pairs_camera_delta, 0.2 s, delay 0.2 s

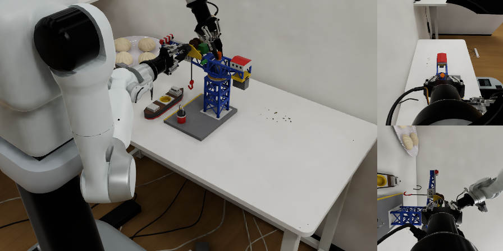R -8 -252 1422, 63 -48 61, 0 -79 -62, 27. L 99 -231 1414, 39 87 29, -62 48 -62, 22. Camera 919, 0 -79 -61

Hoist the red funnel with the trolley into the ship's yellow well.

R: position x=+0 y=+2 z=+1 rotation rx=-0.1 ry=-0.1 rz=+0.1 grip=-8 | L: grip=-9
